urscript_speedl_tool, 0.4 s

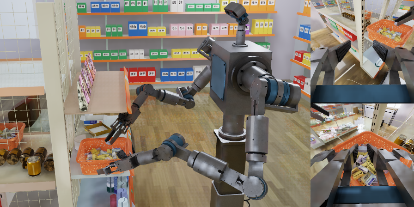R -225 751 1521, -53 55 -65, -78 -1 63, 25. L -207 738 1234, -67 50 55, 63 0 78, 63. Base. Camera 886, 0 34 94, 100 0 0

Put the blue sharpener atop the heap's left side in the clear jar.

speedl(in_tool([-0.056, 0.225, -0.073, -0.28, 0.12, 0.18]), a=5) # right
rq_move(203) # right
speedl(in_tool([0.000, 0.000, 0.000, 0.00, 0.00, 0.00]), a=5) # left
rq_move(86) # left
set_base([0.000, 0.000, 0.000])
